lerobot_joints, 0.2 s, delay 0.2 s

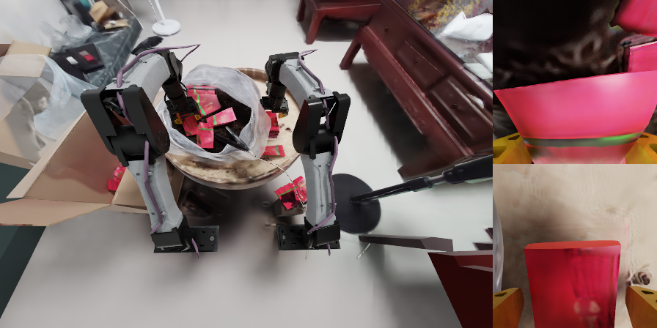R joints 11 145 137 -77 1 10, 499 -117 483, 9 -1 -100, 2 -100 1, 69. L joints 4 134 122 -76 -1 -14, 462 246 506, 4 1 -100, 31 -95 0, 58. Camera 33 12 990, 41 -2 -91, -2 -100 1
{"right_j1.pos": 10.9, "right_j2.pos": 145.0, "right_j3.pos": 136.6, "right_j4.pos": -76.7, "right_j5.pos": 1.5, "right_j6.pos": 9.6, "right_grip.pos": 73, "left_j1.pos": 4.2, "left_j2.pos": 133.7, "left_j3.pos": 121.6, "left_j4.pos": -75.6, "left_j5.pos": -0.8, "left_j6.pos": -14.0, "left_grip.pos": 61}

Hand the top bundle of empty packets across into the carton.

{"right_j1.pos": 10.9, "right_j2.pos": 144.4, "right_j3.pos": 135.0, "right_j4.pos": -75.7, "right_j5.pos": 1.4, "right_j6.pos": 9.6, "right_grip.pos": 60, "left_j1.pos": 4.2, "left_j2.pos": 133.9, "left_j3.pos": 121.9, "left_j4.pos": -76.1, "left_j5.pos": -0.8, "left_j6.pos": -13.9, "left_grip.pos": 73}
